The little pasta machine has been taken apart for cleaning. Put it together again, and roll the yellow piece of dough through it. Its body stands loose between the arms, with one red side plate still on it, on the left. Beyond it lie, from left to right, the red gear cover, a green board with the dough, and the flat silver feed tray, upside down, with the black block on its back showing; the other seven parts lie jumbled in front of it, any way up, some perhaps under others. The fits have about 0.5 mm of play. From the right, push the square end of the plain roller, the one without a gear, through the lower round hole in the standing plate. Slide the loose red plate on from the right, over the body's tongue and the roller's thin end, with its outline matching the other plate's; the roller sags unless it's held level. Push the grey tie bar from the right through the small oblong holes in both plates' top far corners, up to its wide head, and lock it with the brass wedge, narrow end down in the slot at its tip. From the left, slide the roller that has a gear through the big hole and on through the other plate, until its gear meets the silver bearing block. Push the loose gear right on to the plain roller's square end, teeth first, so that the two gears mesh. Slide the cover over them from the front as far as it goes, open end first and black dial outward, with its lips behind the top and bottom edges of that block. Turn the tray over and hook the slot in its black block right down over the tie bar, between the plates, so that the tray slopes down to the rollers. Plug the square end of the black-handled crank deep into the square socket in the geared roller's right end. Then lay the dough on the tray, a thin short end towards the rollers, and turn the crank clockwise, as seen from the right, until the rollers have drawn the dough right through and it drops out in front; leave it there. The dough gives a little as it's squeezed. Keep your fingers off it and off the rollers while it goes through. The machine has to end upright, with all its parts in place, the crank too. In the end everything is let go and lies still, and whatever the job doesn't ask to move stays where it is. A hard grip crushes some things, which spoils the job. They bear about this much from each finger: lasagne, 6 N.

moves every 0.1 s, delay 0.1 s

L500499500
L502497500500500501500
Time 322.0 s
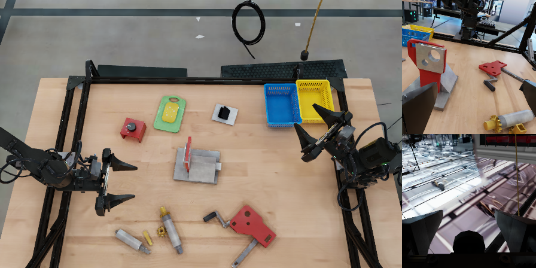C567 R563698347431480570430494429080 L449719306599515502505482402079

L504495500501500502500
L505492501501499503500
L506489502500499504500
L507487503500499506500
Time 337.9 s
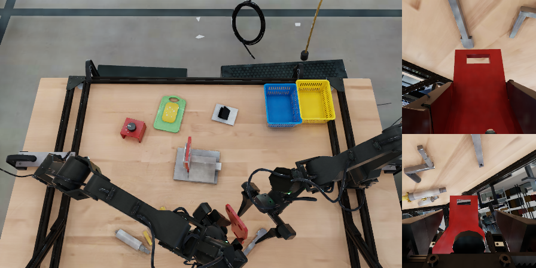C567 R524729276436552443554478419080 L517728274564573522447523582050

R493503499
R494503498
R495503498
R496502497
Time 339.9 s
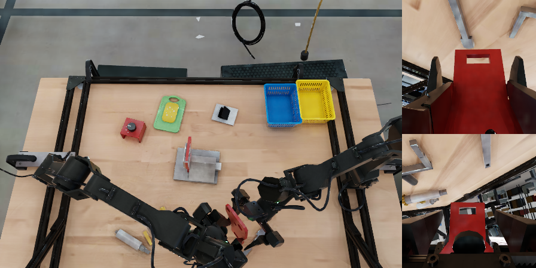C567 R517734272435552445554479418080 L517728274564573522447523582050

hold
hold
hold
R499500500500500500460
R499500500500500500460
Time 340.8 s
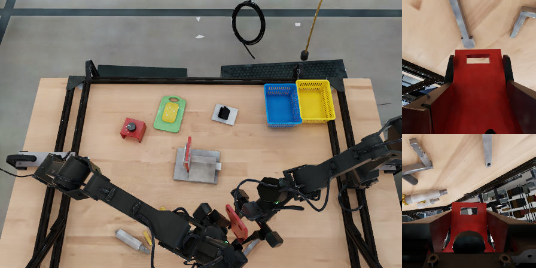C567 R517734272435552445553480418050 L518727274565573522447523582050

hold
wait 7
L501500500500500500516
L500500500500500500516
L500500501500500500514
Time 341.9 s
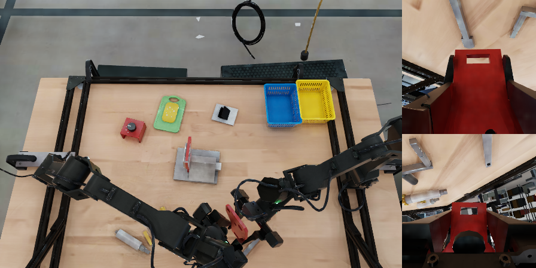C567 R517734272435552445553480418050 L518727274565573522447523582056

hold
hold
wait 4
L489489496
L479476493
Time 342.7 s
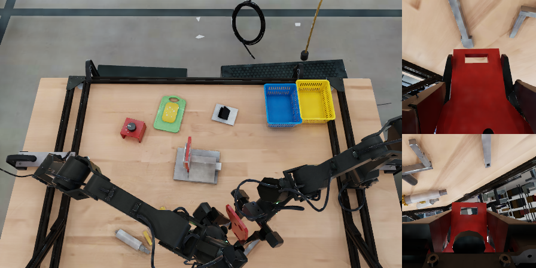C567 R517734272435552445553479418050 L517727274564573522447522582064

L479467493
L484466496
L492479499
L497493499
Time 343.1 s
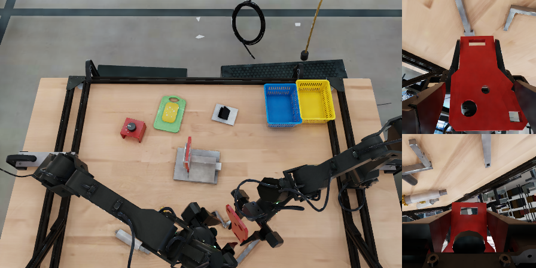C567 R517734272435552445553479418050 L510715272565573522447523582064

hold
hold
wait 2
R499505512501505500490
R498518542505516501490
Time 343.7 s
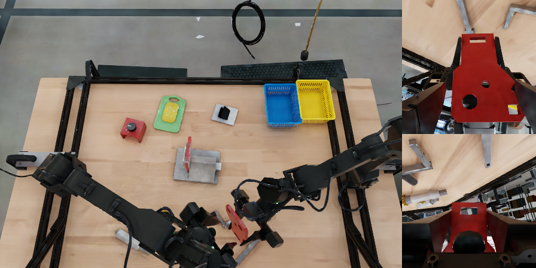C567 R517734272435552445553479418050 L510714271565573522447523582064

R501530578509529501490
R512537601512538500490
R526534603512539499490
R534527588511535499490
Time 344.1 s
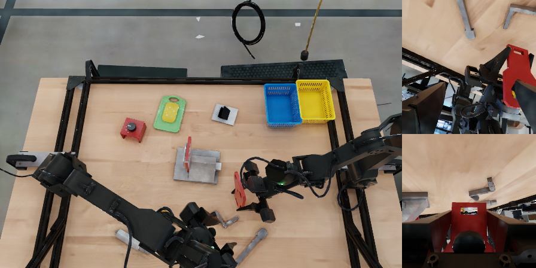C567 R520746304420557482516492402050 L510714271565573522447523582064

R527515556507523499490
R513505523503510500490
R503500505
hold
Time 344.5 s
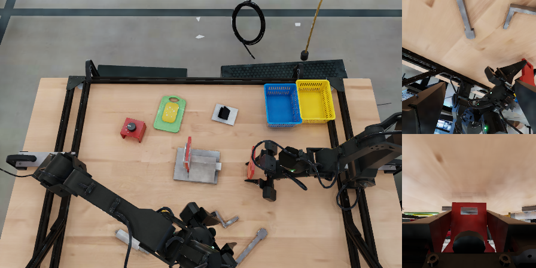C567 R529751323419558510489501401050 L510714271565573522447523582064

hold
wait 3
L494506497502503503500
L476523489508512512500
L451542481514523524500
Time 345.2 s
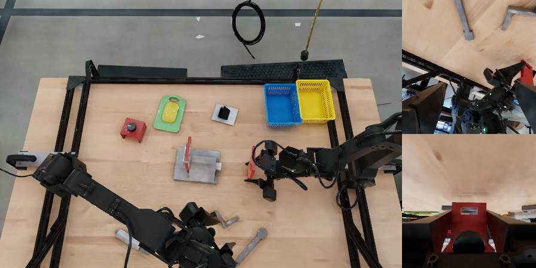C567 R529751323419558510489501401050 L508716271563575522449519584064

L425557479519534534500
L406560485520539539500
L395556495520542541500
L394545506518540541500
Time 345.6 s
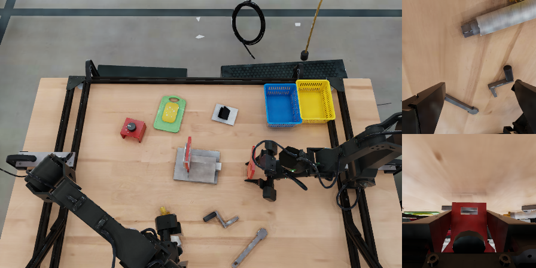C567 R529751323419558510489501401050 L476737264531593520493482598064

L404533514515535537500
L423520516511527530500
L452510512506516519500
L481503505502506508500
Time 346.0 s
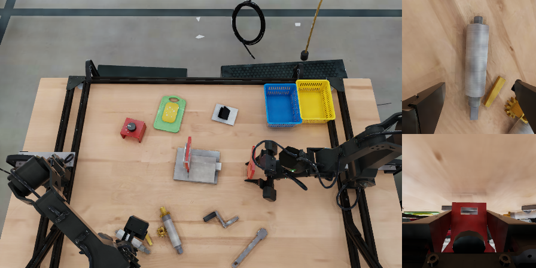C567 R529751323419558510489501401050 L442748269496595531546474585064

L496500501
hold
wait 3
L501509504
L500527511
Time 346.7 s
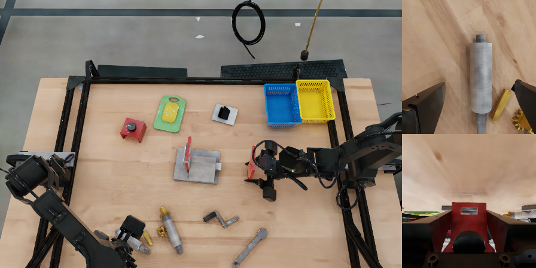C567 R529751323419558510489501401050 L439749270493595532549476584064

L499532514
L499518508
L500505503
L499504504
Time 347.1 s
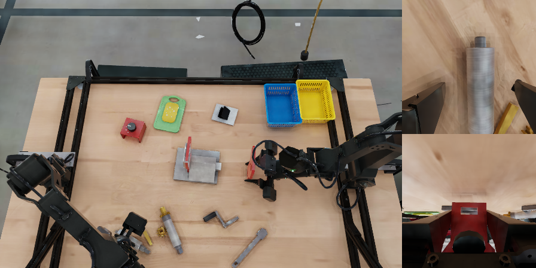C567 R529751323419558510489501401050 L439755272494595530549477584064

L499504504
L499504503
L498504503
L499504503
L499504503
L499504503
L498504504
L499490499
L499476495
L501481495
L501492497
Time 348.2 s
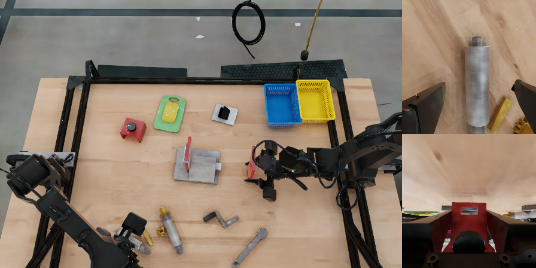C567 R529751323419558510489501401050 L439751272493595532549476584064

hold
hold
hold
hold
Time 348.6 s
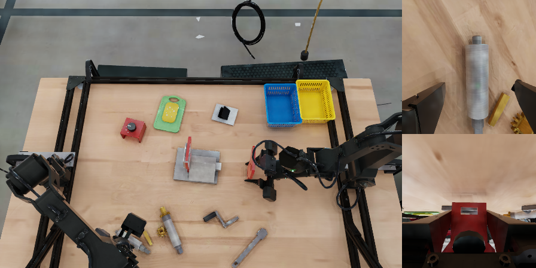C567 R529751323419558510489501401050 L439750271493595531549476584064

hold
L500500501497500502500
L500499503493500505500
L501499503491501506500
L501499502493501505500
L501497502491501505500
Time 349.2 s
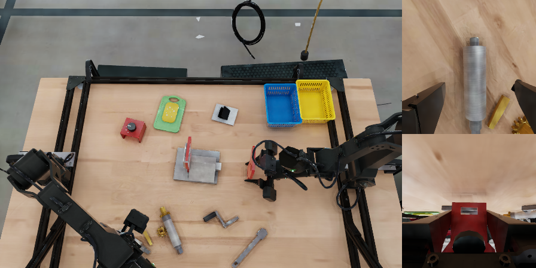C567 R529751323419558510489501401050 L440750272487596523550486585064

L502495503487500507500
L501497502490500505500
L500499500496501502500
hold
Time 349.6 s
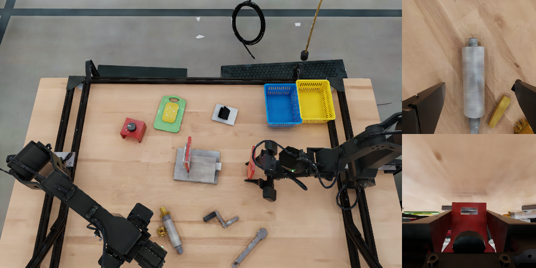C567 R529751323419558510489501401050 L440749273481598510551501586064

hold
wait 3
L499509499
L497524499
L495529500500499499500
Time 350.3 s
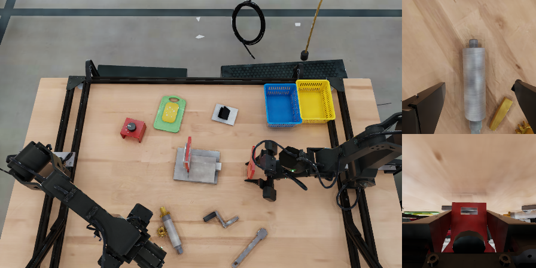C567 R529751323419558510489501401050 L439751273480597511551501586064

L497517500
L499504500
hold
hold
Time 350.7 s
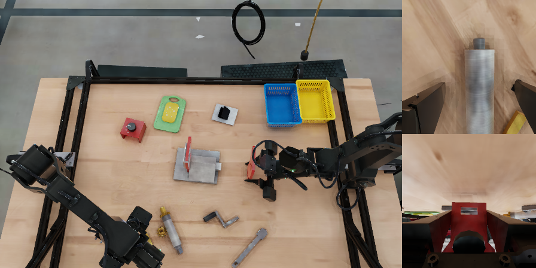C567 R529751323419558510489501401050 L439757273482598510550500586064

hold
L500500500500500500460
L500500500500500500460
L500500500500500500460
L500500500500500500468
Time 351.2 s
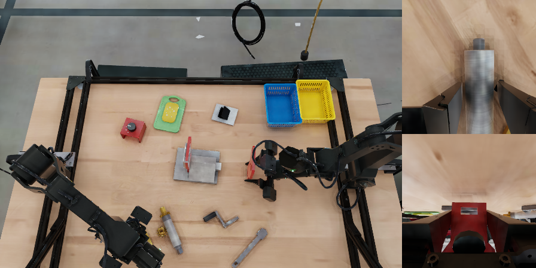C567 R529751323419558510489501401050 L439757273482598510550500586028

L500500500500500500476
L500500500500500500476
L500500500500500500476
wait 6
L500489501
L500478501
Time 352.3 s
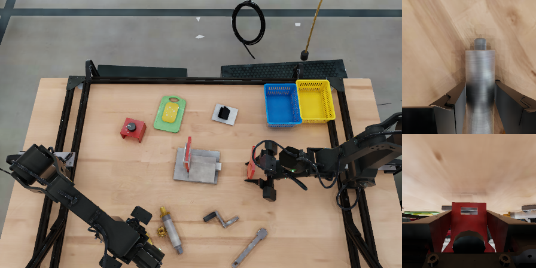C567 R529751323419558510489501401050 L438756273482598510550500586025

L501482499
L501494499
hold
hold
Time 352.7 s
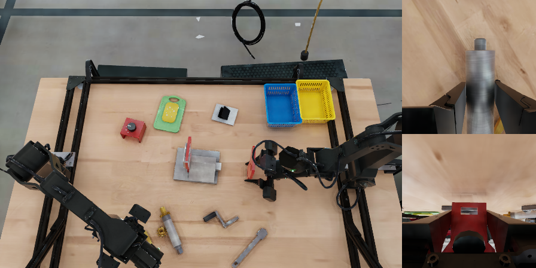C567 R529751323419558510489501401050 L438751273482598511550500586025

hold
L501499500
L504499499500496499490
L508498498500492498490
L513497499500488498490
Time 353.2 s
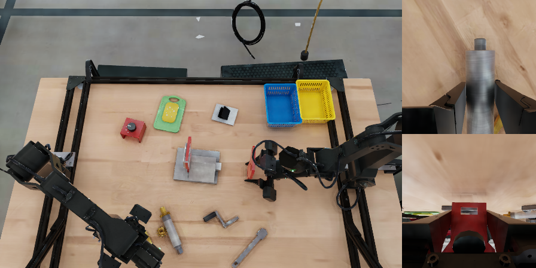C567 R529751323419558510489501401050 L440751273482598510548500588025

L518495498499485496490
L521494498499482496490
L525493499499478495490
L528492500499475495490
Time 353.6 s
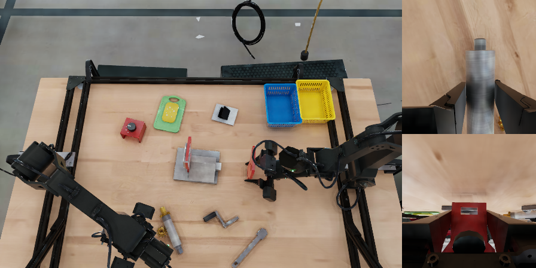C567 R529751323419558510489501401050 L447749272486599506528498596025

L530492501499473495490
L532491502498471495490
L534489504497469494490
L536488506497467494490
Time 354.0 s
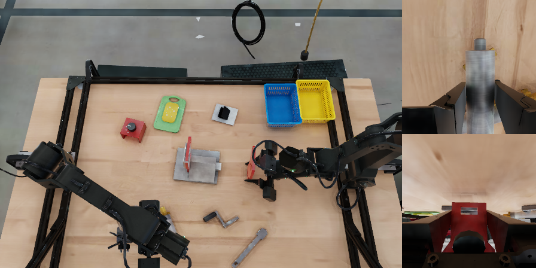C567 R529751323419558510489501401050 L459746273493600501489499599025

L537488507496466494490
L537488509496465495490
L538487511495465495490
L538485513495465495490
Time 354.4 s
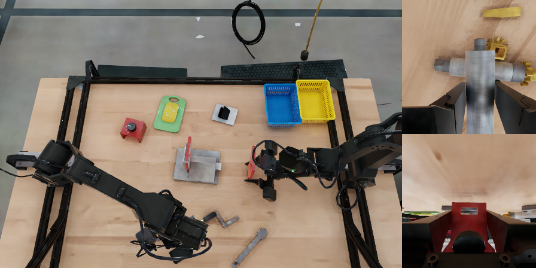C567 R529751323419558510489501401050 L474742276502600495445505583025

L537486515494465495490
L536485517493465495490
L534485518493466495490
L532485519493467496490
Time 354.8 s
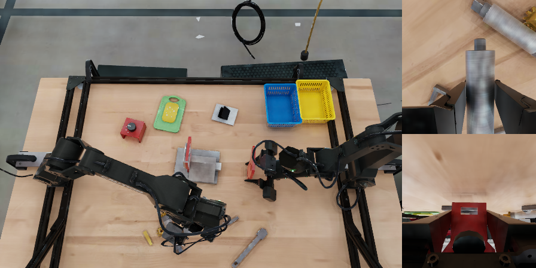C567 R529751323419558510489501401050 L489736283513599492413515547025

L530486519492469496490
L529486520492470496490
L526487520493472496490
L523488519493475497490
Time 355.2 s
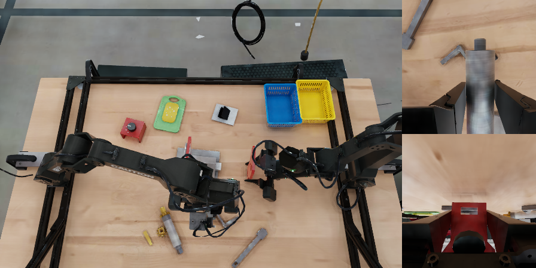C567 R529751323419558510489501401050 L501731290523597490403524505025

L520489518493478497490
L517490516494480497490
L513492514495483498490
L511493511495487498490
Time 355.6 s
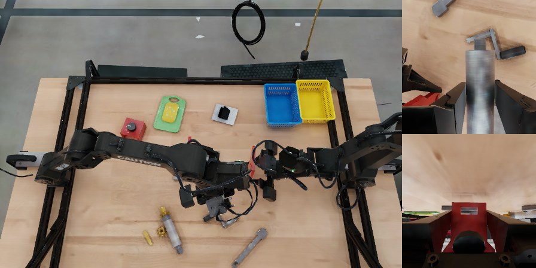C567 R529751323419558510489501401050 L508727298530595491407527473025

L508495508497491498490
L505498505498495499490
L502498502
hold
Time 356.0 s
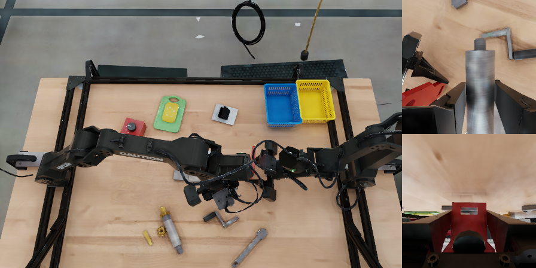C567 R529751323419558510489501401050 L511726300533594491412527462025

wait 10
L500501501500498500490
L500503507498492502490
L500505516496485503490
L500507523494478504490
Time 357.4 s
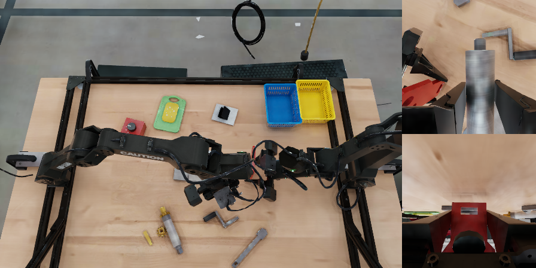C567 R529751323419558510489501401050 L511726302532594492414526455025

L499510528493473506490
L499512531491469506490
L498512533491468506490
L496512533492467506490
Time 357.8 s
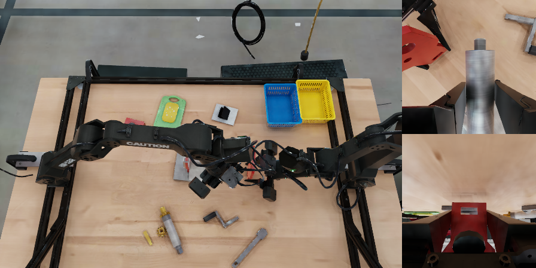C567 R529751323419558510489501401050 L510730314528596495437515424025

L495512531492468506490
L495511528493470506490
L495510524494475505490
L496507518496481503490
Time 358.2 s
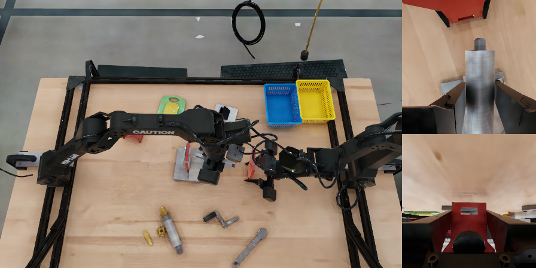C567 R529751323419558510489501401050 L508734326523597497474503403025

L497504511497488502490
L499502504499495501490
hold
hold
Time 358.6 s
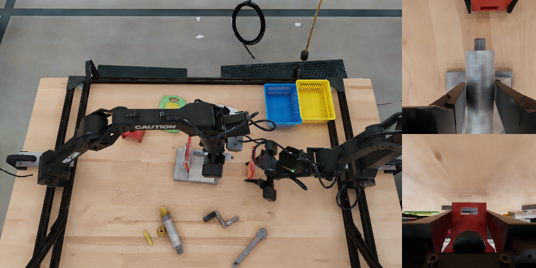C567 R529751323419558510489501401050 L507736330521598497489500401025

hold
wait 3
L499501501
L498502501
L497501500
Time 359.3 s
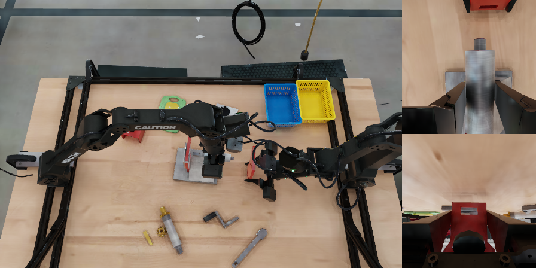C567 R529751323419558510489501401050 L507736329521598497489500401025

L497500500
L496499501
L496500501
L497500500
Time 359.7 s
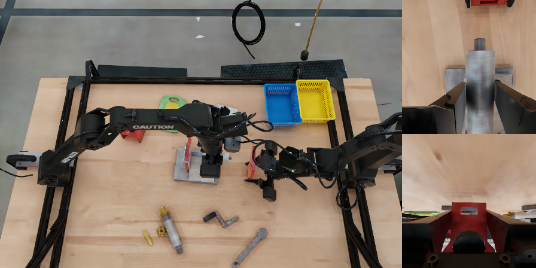C567 R529751323419558510489501401050 L505736330521598497489500401025

L497500500
L496499500
L496499501
L494500501
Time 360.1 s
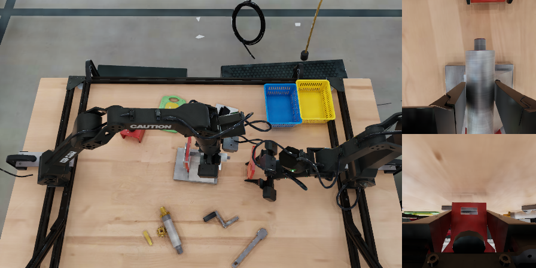C567 R529751323419558510489501401050 L504736330521598498489500401025

L496500501
L496499500
L497499501
L496500500
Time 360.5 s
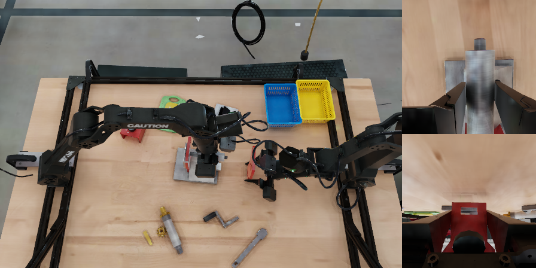C567 R529751323419558510489501401050 L502736330521598498489500401025

L496500501
L496500500
L496499501
L496500500
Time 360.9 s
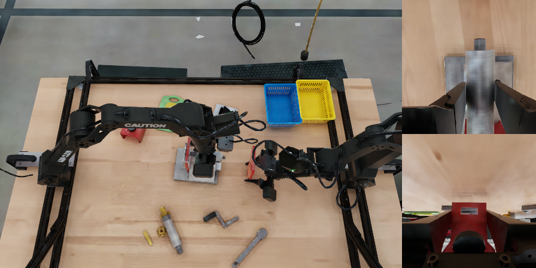C567 R529751323419558510489501401050 L501737330521598498489500401025

L496499501
L496499500
L496499501
L496500501
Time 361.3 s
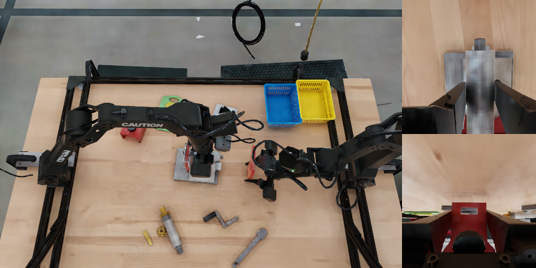C567 R529751323419558510489501401050 L499736330521598497489500401025

L496500500
L496499501
L496500501
L496500501
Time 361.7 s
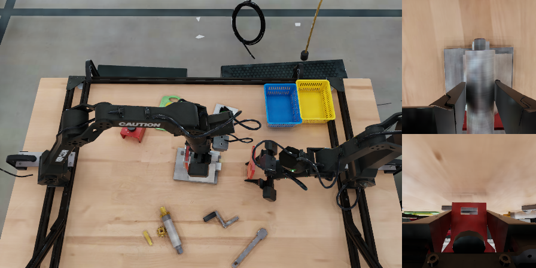C567 R529751323419558510489501401050 L498736330521598497489500401025

L496500500
L496500501
L496499501
L497500501
